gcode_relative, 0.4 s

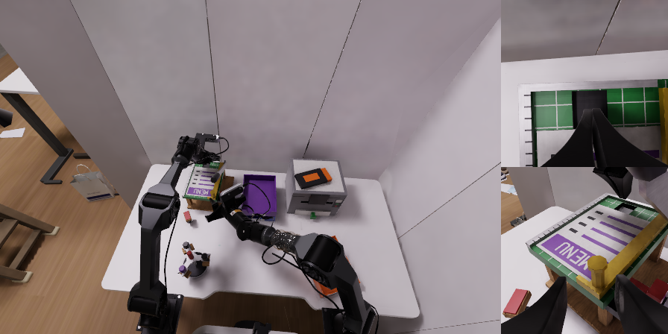R 365 165 167, 69 62 -38, 65 -75 -5, 35. L 562 255 151, 42 -3 -91, -5 -100 1, 0. Camera -99 12 972, 62 4 -79, 8 -100 2

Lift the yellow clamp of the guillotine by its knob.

T1 G91 G1 X-2.0 Y1.9 Z-0.6 A-0.2 B-0.2 C0.2 S35.6
T2 G91 G1 X0.5 Y-0.2 Z-1.8 A0.1 B0.1 C0.0 S0.0
